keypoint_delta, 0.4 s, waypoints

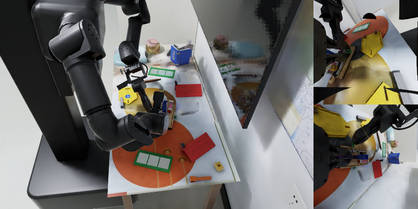R 31 967 862, 13 71 69, 98 0 -19, 8. L -40 970 915, 39 75 -53, 19 49 85, 13. Camera 1032, 0 71 70, 100 0 0

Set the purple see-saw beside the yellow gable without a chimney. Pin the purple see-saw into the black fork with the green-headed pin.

R502500506507499499491499502 L500500500497494489502506511
